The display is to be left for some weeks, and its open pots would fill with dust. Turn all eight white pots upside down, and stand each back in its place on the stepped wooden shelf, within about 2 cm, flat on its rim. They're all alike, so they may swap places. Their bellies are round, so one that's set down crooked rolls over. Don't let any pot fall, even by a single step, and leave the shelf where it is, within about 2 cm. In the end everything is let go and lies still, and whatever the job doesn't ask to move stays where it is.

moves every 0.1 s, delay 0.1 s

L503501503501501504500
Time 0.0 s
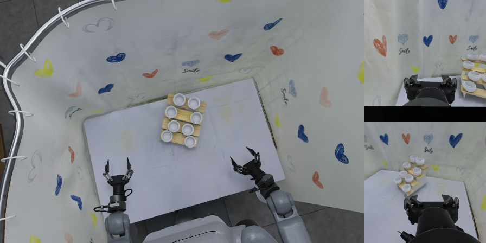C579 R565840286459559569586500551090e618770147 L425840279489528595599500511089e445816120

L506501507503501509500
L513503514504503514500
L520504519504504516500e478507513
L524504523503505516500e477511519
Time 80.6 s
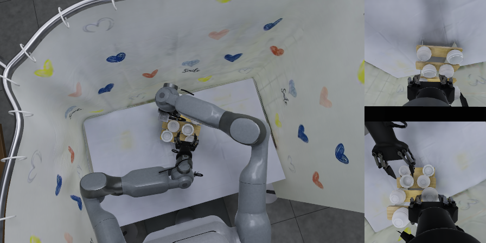C579 R485849331500600501402500521061e558733291 L507858311510569571401500514071e413792243

R503517507 L503516512
R502515506 L502514509
R501510504 L502510506
R501507502 L503506503
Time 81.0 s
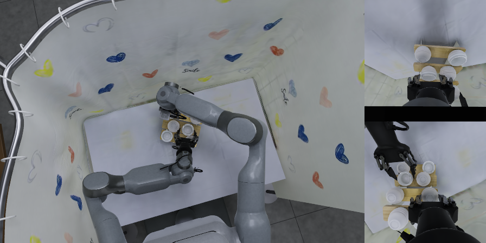C579 R486855334500600501402500522061e557737292 L507863315510570571401500513071e415793243

R500504501 L504503501e502507496
L503501499e501507496
R500500500500500500514e505505501 L502500499499501500482
R500500500500500500511e505505501 L501499500500501500482
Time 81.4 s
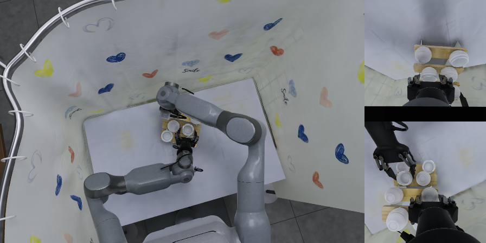C579 R486856335501600502402500521062e557738292 L507865316510570571401500514069e415795243

R500500499500501501507 L502499501500500500488
L501500500500500500493
R500494497 L500494495500500500493e497504495
R499487495 L500489491500500500493e495504494
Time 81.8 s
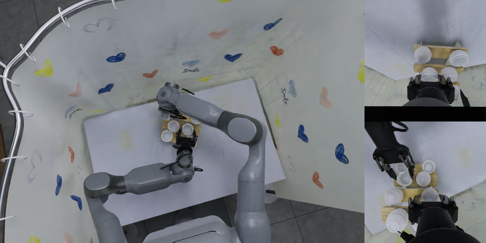C579 R486856334500600501402500522070e558738292 L507864316510570571401500514061e415795242

R497479492500500501500 L499482485499500499490
R498474490499501502500 L499477482499500498490
R501471490496505506500 L500473484497498493490
R504470491492509510500 L502473485495496489490
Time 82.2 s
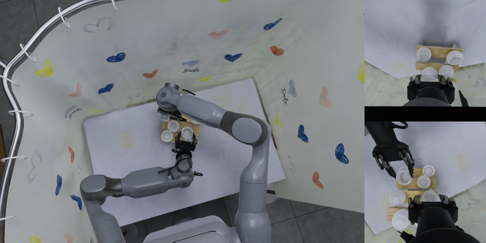C579 R485849330498600499403498523070e562735291 L507857309511571570401503513061e412795240

R512475497491512512500 L504476493495495487490
R517480500490512512500 L508482497494495486490
R523484502490512512506 L509486502494494486490
R528485504490512512506 L511486505494494486490
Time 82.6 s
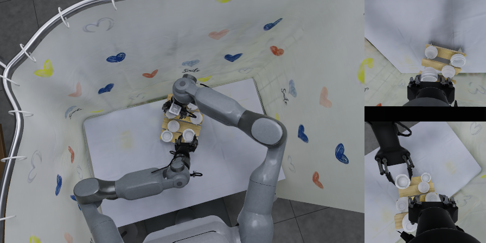C579 R489839327480597487409487539071e576735289 L509849306520574564403522505061e408795238

R533486504490512512500 L512486507494494486490
R536486505490512512500 L511485509494494487490
R525492505494508507500 L506490506497497492490
R526493505494508507500e523503489 L508489506497497491490
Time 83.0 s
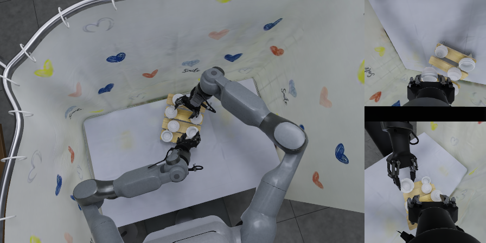C579 R500833329462590478419479554076e592738284 L514843309529575560408539495061e408797237

R528488500491509510500e527504486 L510489506494495488490
R529493507494508506500 L506490507497496492490
R528493506494508507500 L508490507497496492490
R529490501491510510500 L511488507494495488490
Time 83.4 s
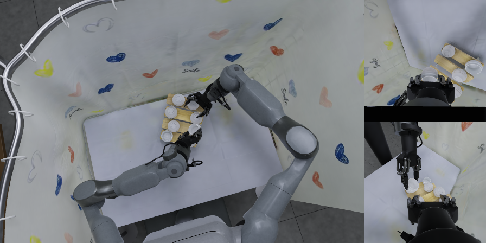C579 R509829329449582474427476564076e602740279 L517839311535574557415550487061e409798236

R538493504489513511500 L510485511494494486490
R536494504489512512500 L508487512494494486490
R533497503489512512500 L508489512493495486490
R531498502489512511500 L506489513493494486490
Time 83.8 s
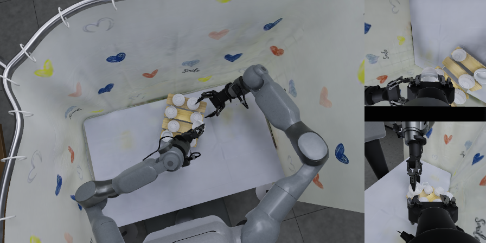C579 R521825330432567471443475578076e611745273 L521834314545571553427564476061e410801235

R527500500489512511500 L504490514494494486490
R523500500489512511500 L504491514494494486490
R521502499489511511500 L502492515493494486490
R519502498489511511500 L502492515493494486490
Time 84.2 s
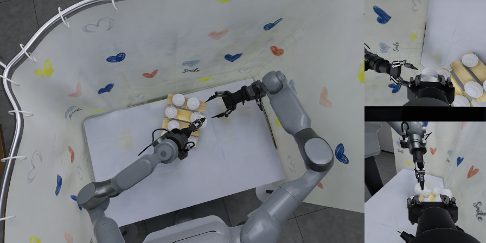C579 R530823331417549475461480590076e617750268 L523830320555566551444575464061e412804233

R516503497489511511500 L500493516494494486490
R514503497489511511500 L501493516494494486490
R509503497489511511500 L500494514493494486490e503505497
R506503497490510510500 L500494512494495488490e502503498
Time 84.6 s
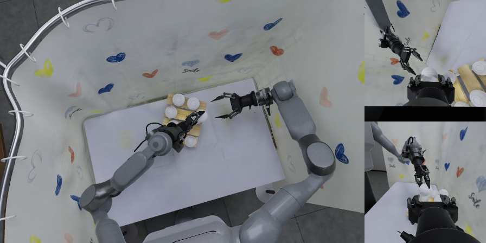C579 R534822331406530484480489597076e621756264 L523826325564559549464580452061e413807231

R503503496493506506500 L498497510496497493490
R500503497493505506500 L499498508496497492490
R497499499493507508500 L502497506496496490490
R498503497493507507500 L500498506496496491490
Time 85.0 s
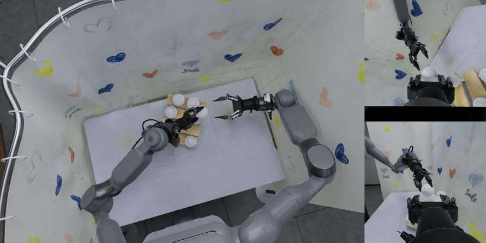C579 R535822331402517492492498600076e623759261 L523825329569553549477581445061e414809229

R497501496491508509500 L501497506495496489490
R495500497489509511500 L501496507494495487490
R497503495493505506500e505512491 L500500503496497492490e499502497
R498503496496503504500e505510491 L500500502497498495490e497499499
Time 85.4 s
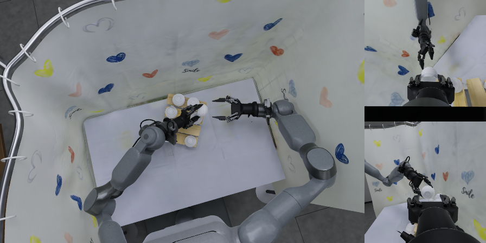C579 R533822331400504503503510599076e624762259 L523823331574545550493579439061e416813227

R499499500496505506500 L499499502497497495490
R499502497496503503500 L500499502498498496490
R500502496
R500500498
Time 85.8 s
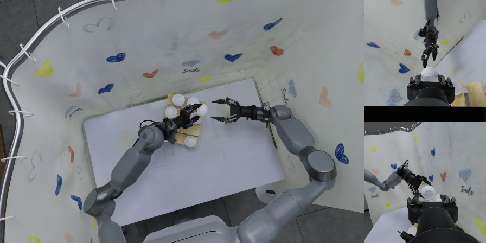C579 R533822331400499508507515599076e625764257 L523824332575543551499577436061e416813226

R500500498
R500499498
R500499498
hold
hold
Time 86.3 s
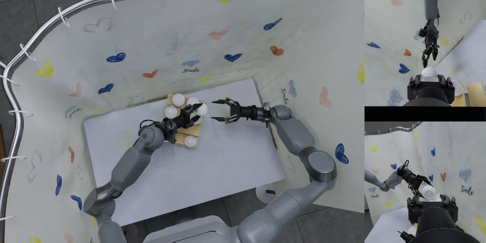C579 R533822331400499508507515599076e625764257 L523823332575543551499577436061e416813226

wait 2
R489500500
R479500501
R471498500
R469497501
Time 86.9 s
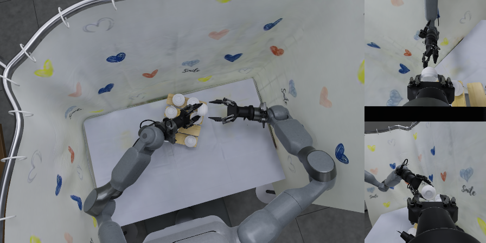C579 R528823331400499508508515599076e625764257 L523823332575543550499577436061e416813226

R476497500501498501494
R484498500501499501494 Le494495502
R492499501501500500493 Le494494502
R496498500 L497502501
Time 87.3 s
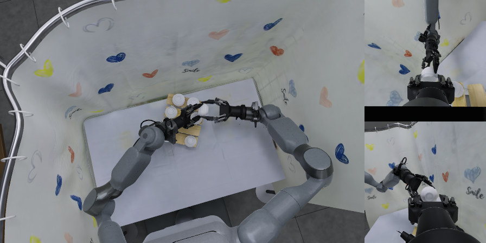C579 R520822332400499507507515599071e623765260 L524823332576542550500577436061e415812226

R498498501500499500483e501506497 L498501501
R499499501500500500485e502506496
R501500501500501501490
R501500500500500500493
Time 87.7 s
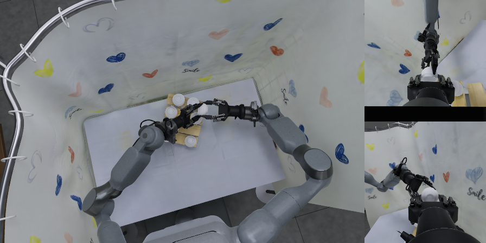C579 R519822331400499507506514599061e623766259 L524823332575543550499577436061e415812226

R501499501500500500493 L499500501501499500516
R501499501500500500493 L499500501501500500516e494495502
R502500500501500499490 L496499496500501501512e491493501
R504501499 L493496494
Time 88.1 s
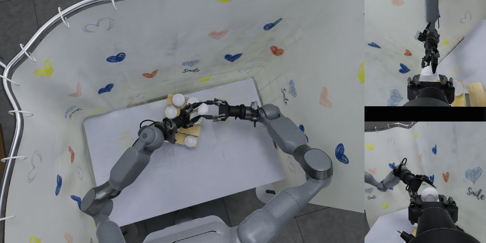C579 R520822332400499507507514599061e623766259 L523823332575543551499577436074e413811227

R507501498504495496490 L490495490501503505500
R508502497507491492490 L486495487502506509500
R507501500510490490490 L486496486504508511500
R505501497511489489490e498497503 L487499484504509512500
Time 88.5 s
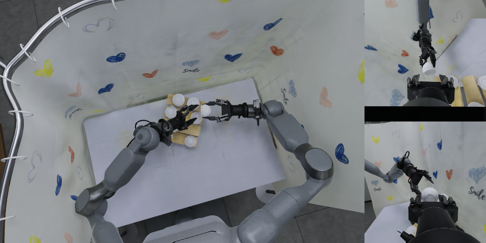C579 R523824330400508498499507600061e623765259 L517822328573549547488578438075e408807227

R503503496511489489490e498497503 L491505484503509513500
R500502496511490490490 L493508487503509513500
R497506493511489489490 L496514487503509512500
R495506491511488489490 L495517487503509512500
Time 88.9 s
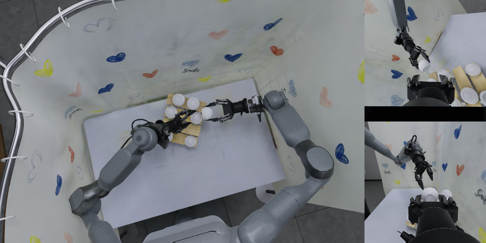C579 R525828327405527485483494598061e622763261 L513825323568560541466576444075e403801229

R493506489511488489490 L495519485503509512495
R493507489511488489490 L494518486503509512495
R492507490510488490490 L493519486503509513500
R491508490510488490490 L493519487503509513500
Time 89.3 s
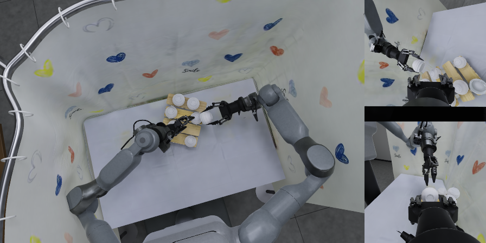C579 R524832322415546475464484592061e621760263 L510832318561570536446570453072e401797230

R489508489511488489490 L491519486502509512500
R488508489511489489490 L489519486502509512500
R487508489510488490490 L487520487503509513500
R486509489510488489490 L487520487503509513500
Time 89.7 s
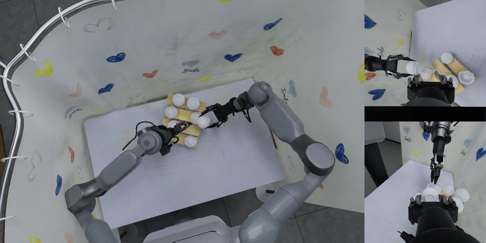C579 R522838318429564470447479582061e619757266 L505840313551580532429560464071e400794231

R483510489511488489490 L484521487502509512500
R482509488510487490490 L482520487502509512500
R481510488510487489490 L479521487503508512500
R480510489511488489490e482487516 L480521487503509512500e495500495
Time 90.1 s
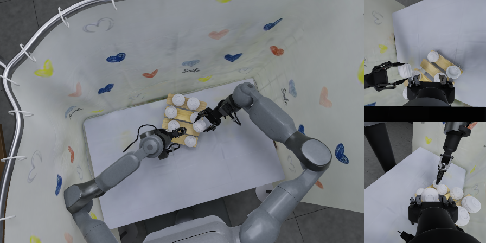C579 R518844314446579470430479568061e615754270 L497848309539587531415547476071e398791231

R478509488510487490490e480487517 L479521487502509513500
R480510489510487489490 L481521487502509512500
R480512491511487489490 L481520489502509512500
R481512492510488489490 L483519492502508512500
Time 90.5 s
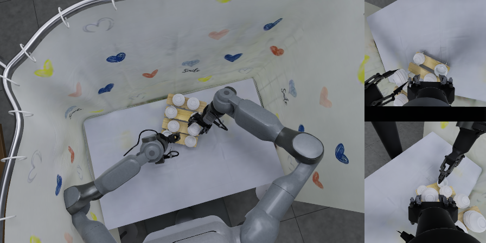C579 R512849310466591476417482553061e608750276 L488857305526591531406531489071e396791230

R487507495506492494490 L491511495501505507500
R489507497505492494490 L495511496500505506500
R493511501507492492490 L494512498501507508500
R490510499506492493490 L495513497501506508500
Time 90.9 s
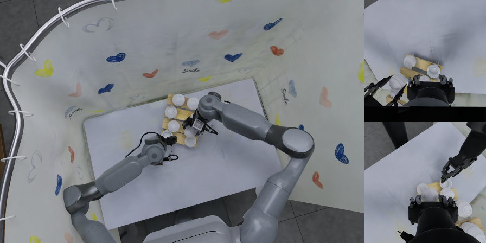C579 R508854310479596482410488541061e600749281 L483862304517593531402519497071e396790230

R493505498503495497490 L498508497500503504500
R496504500503495496490 L500506498500504504500
R497506502505495495490 L499506500501505505500e502490509
R495506501505495495490 L500507499501504505500e503489510
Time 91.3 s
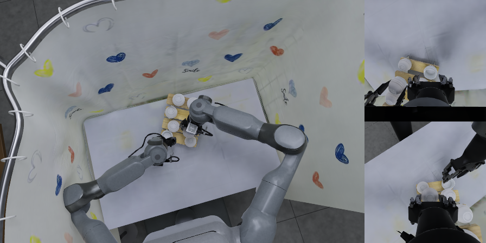C579 R507857310488598487406493534061e594748284 L481865304511594532401511503071e397789232

R495505500504494496490e484492507 L499506499501504505500
R496503500503495496490e486492506 L500506498500504504500
R497503502504495496490 L501506499500504504500
R497504503505495495490 L501505500501504505500
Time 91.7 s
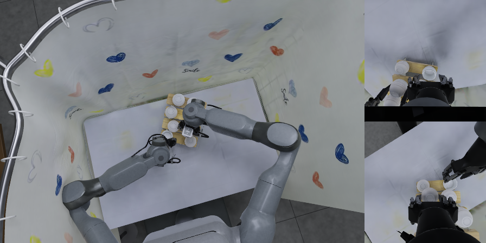C579 R506860310495600492404497527061e589746286 L480867305506594533400504508071e398786235

R497503500503496497490 L502504499500503504500e504489510
R496500498 L502502498e501489508
R498499500
R498499500 L502502497
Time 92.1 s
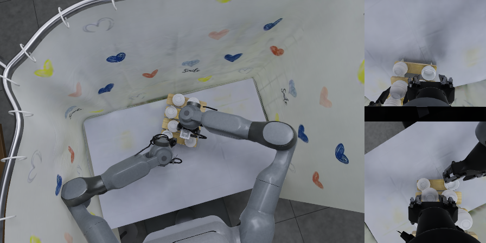C579 R506861311499600495403500524061e586746287 L480867305503594534401499510071e399784238

R498499500 L502502497
R498499500 L502502498
R498499500 L502501498
R498499500
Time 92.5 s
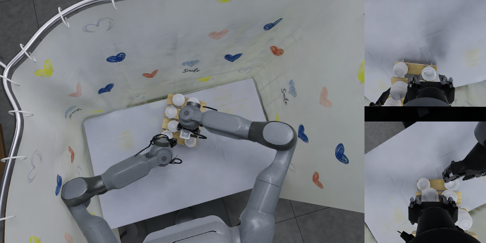C579 R506861311499600495403500523061e586745287 L480868305503594533401499510071e399784238

hold
hold
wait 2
R501507504 L501507504
R501515508 L502515508
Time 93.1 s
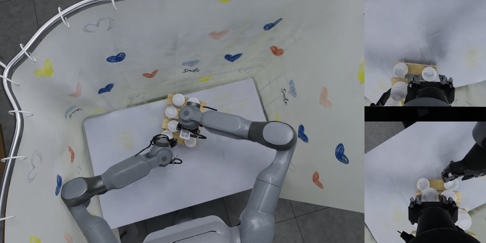C579 R505861311498600495403499523061e586746287 L480868305503594534401500511071e400784238

R503519507 L500518508
R504518505 L499517505
R503512503 L498511503
R503508501 L498508501e501496503
